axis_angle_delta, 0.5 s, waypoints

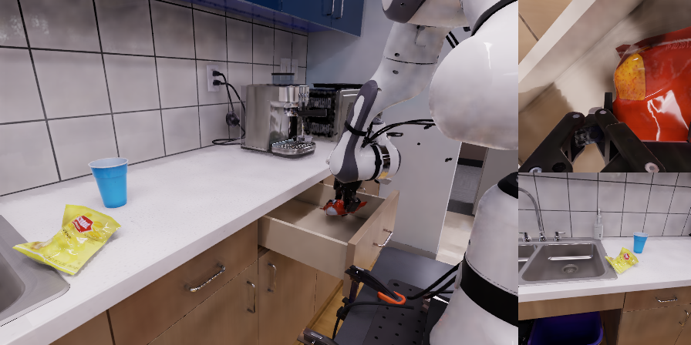R 381 -519 85, 26 -27 -93, -68 63 -37, 56. Camera 87 394 508, 55 -78 -31, -82 -58 0

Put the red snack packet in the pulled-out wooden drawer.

position: -0.1 0.2 0.2; rotation: 0.22 -0.96 -0.17 0.2; gripper: 8.7
